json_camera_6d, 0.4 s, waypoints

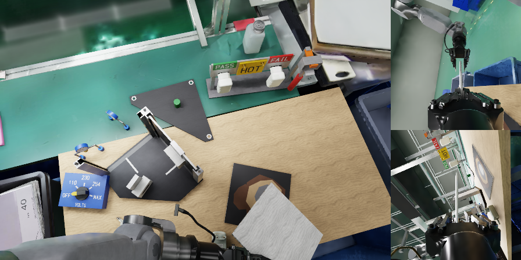R 278 342 565, -68 -72 13, -30 43 85, 29. L 160 288 548, 95 21 24, -32 46 83, 5. Camera 768, 0 -29 -96
{"right": {"position": [0.278, 0.342, 0.565], "rotation": [0.669, -0.541, 0.509, -0.298, 0.432, 0.851], "gripper": 0.029}, "left": {"position": [0.160, 0.288, 0.548], "rotation": [-0.066, 0.862, -0.502, -0.317, 0.459, 0.830], "gripper": 0.005}}

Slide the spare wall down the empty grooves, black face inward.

{"right": {"position": [0.277, 0.343, 0.564], "rotation": [0.668, -0.541, 0.511, -0.300, 0.433, 0.850], "gripper": 0.074}, "left": {"position": [0.141, 0.235, 0.539], "rotation": [0.099, 0.870, -0.483, -0.342, 0.486, 0.804], "gripper": 0.000}}
